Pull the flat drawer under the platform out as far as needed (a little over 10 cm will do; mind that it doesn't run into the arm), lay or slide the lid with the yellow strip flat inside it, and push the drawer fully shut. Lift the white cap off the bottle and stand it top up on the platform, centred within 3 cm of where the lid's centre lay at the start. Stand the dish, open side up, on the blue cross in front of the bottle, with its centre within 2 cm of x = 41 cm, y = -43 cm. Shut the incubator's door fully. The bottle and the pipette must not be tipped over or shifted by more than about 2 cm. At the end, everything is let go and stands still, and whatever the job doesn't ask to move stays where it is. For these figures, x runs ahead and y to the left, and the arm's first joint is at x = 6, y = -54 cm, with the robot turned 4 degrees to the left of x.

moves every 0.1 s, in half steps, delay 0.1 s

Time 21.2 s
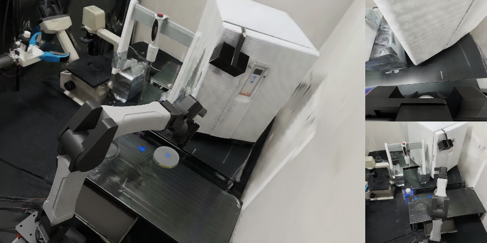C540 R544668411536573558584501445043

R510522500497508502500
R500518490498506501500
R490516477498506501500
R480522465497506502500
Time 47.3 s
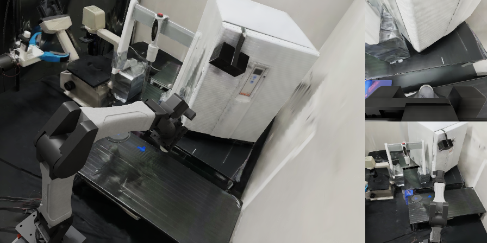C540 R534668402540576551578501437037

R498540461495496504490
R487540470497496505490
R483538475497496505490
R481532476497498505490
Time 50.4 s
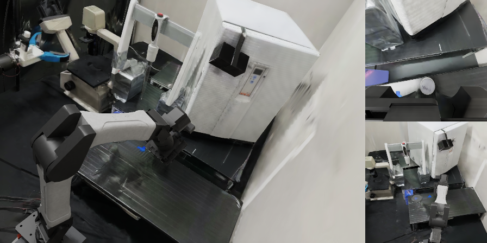C540 R530673392533582546579503439055

R482376468513500484509
R487398474512500486507
R493422485511498489500
R499450496508498491500
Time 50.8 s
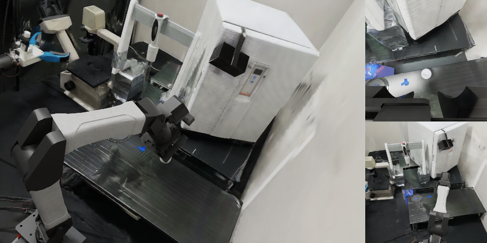C540 R526659386536580548578502438065

R501464502507498492500
R505468506507498492500
R505468506507498492500
R505468506508498491500
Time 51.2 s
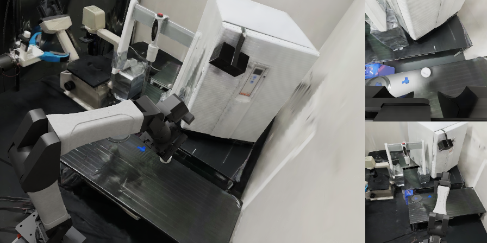C540 R525657385536580547578502437065

R505468506508498491500
R505472506508498494500
R505480506506498495500
R501490504
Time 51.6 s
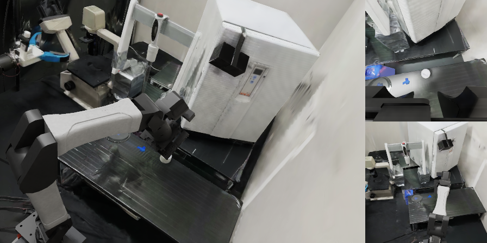C540 R526654385538578549578501438065

hold
hold
hold
hold
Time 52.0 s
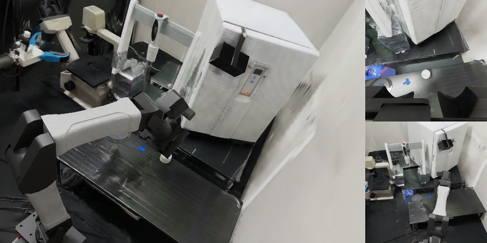C540 R526653385538578550579501438065

hold
hold
hold
hold
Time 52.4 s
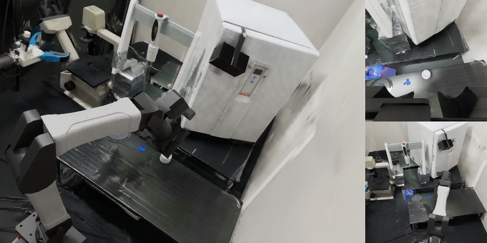C540 R526653385538577551579501438065

hold
hold
hold
hold
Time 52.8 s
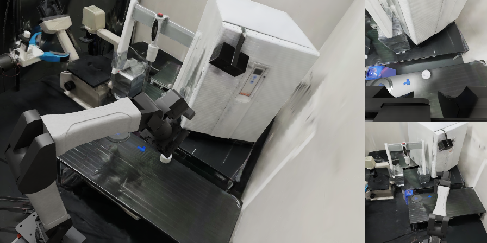C540 R526653385538577551579501438065

hold
hold
hold
hold
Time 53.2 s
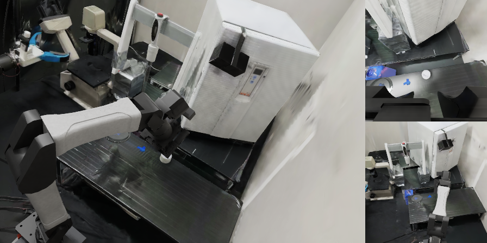C540 R526653385538577551579501438065

done
